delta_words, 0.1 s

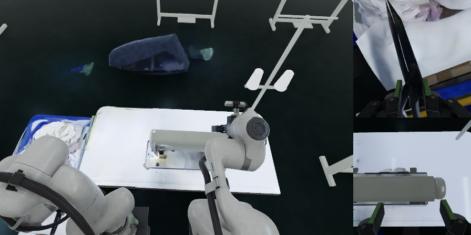R 247 798 450, 0 87 49, 100 1 0, 90. L -596 1192 152, -1 98 -20, -93 7 37, 37. Camera 1197, 2 84 54, 100 -2 0

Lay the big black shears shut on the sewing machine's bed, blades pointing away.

L right 23 up 49 away 11 tipaway 7 cw 1 tipright 3 close 37
